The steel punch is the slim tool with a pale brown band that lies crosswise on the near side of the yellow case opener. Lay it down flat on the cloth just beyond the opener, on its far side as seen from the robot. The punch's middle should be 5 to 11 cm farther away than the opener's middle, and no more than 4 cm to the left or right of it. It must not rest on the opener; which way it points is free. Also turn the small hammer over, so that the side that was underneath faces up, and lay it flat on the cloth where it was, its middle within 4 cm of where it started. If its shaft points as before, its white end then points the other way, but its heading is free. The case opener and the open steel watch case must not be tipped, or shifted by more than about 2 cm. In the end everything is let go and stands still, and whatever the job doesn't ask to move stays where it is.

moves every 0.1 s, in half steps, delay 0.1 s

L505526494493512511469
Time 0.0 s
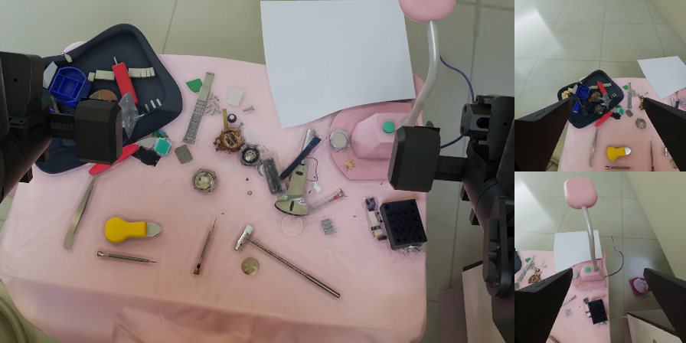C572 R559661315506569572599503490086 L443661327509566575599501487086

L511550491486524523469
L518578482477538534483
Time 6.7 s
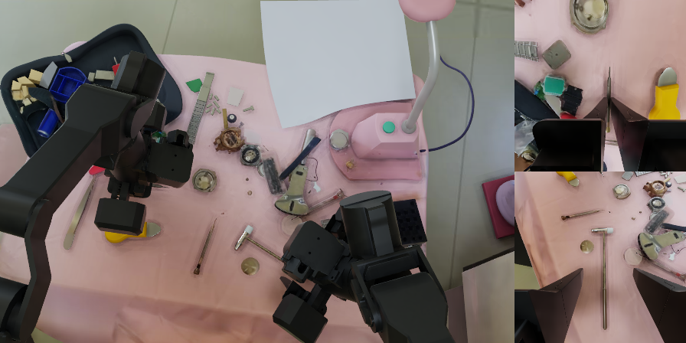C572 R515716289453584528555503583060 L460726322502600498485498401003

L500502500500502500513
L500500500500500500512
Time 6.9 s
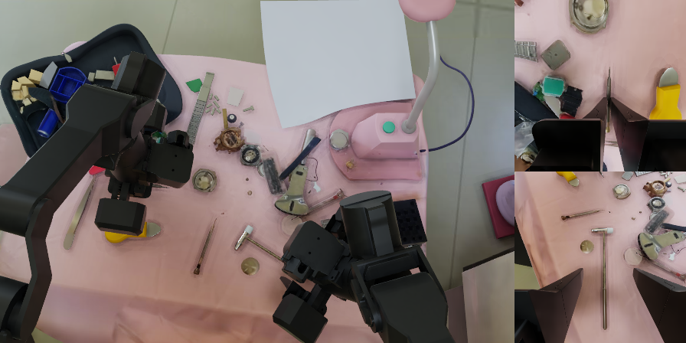C572 R515716289453584528555503583060 L460727322502600498484498401019

hold
hold
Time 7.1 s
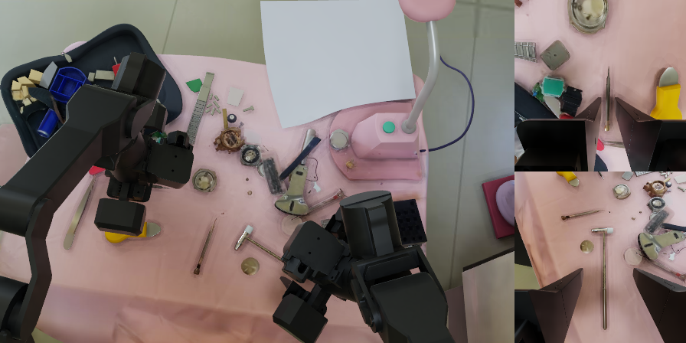C572 R515716289453584528555503583060 L460727322502600498484498401016

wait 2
L500472502
L498446504
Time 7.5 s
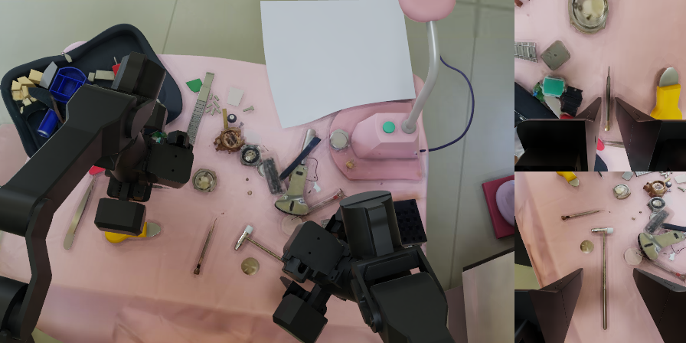C572 R515716289453584528555503583060 L460725323502600498484499401016

L483414506500494500520
L471396507500490500520
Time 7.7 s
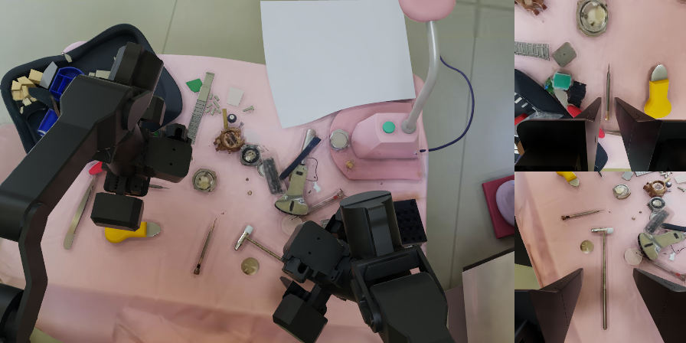C572 R515716289453584528555503583060 L459719323502600498484498401021

L459408508500486500510
L453432506500484500500
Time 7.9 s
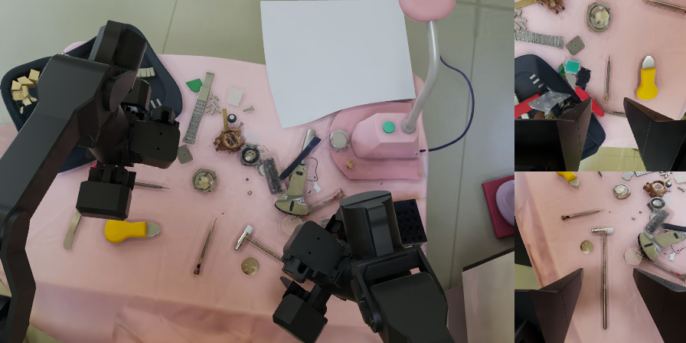C572 R515716289453584528555503583060 L455707324502600497490498401037

L472468503500490500500
L490488501
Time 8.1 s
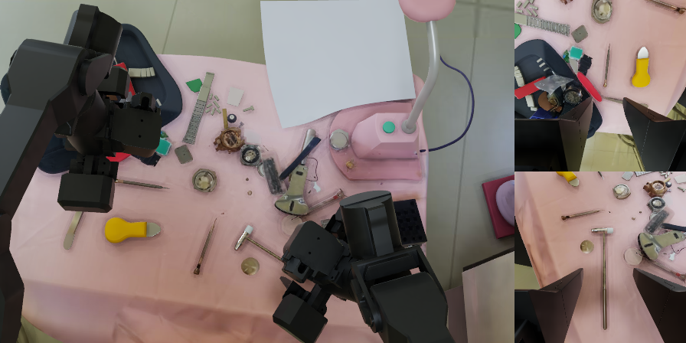C572 R515716289453584528555503583060 L450703325502600498495498400037

hold
hold
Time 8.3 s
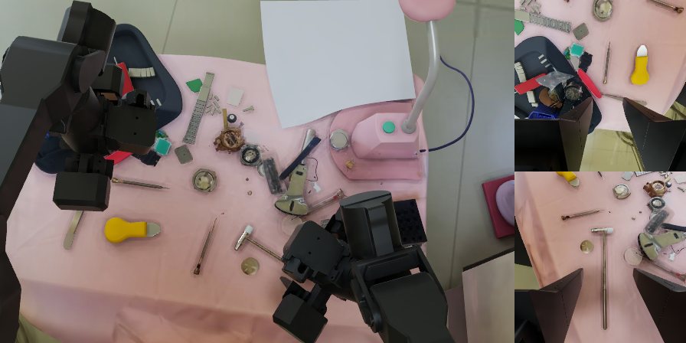C572 R515716289453584528555503583060 L451703325502600498494498400037

hold
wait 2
R485500513501500506460
